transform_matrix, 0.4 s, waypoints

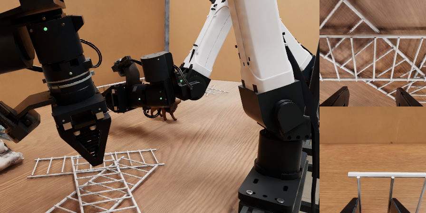R 449 127 77, 99 2 -14, 2 -100 -2, 27. L 235 406 72, -10 -23 -97, 78 -63 7, 42. Camera -53 709 243, 49 -84 -24, -87 -50 0
right matrix: 0.141 0.020 0.990 0.449 -0.020 -1.000 0.023 0.127 0.990 -0.023 -0.141 0.077; gripper: 0.027
left matrix: 0.621 0.777 -0.099 0.235 0.746 -0.625 -0.229 0.406 -0.239 0.068 -0.968 0.072; gripper: 0.042

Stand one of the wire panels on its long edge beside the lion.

right matrix: 0.130 0.005 0.992 0.444 -0.011 -1.000 0.006 0.130 0.991 -0.011 -0.130 0.068; gripper: 0.014
left matrix: 0.624 0.772 -0.123 0.231 0.742 -0.634 -0.219 0.411 -0.247 0.045 -0.968 0.064
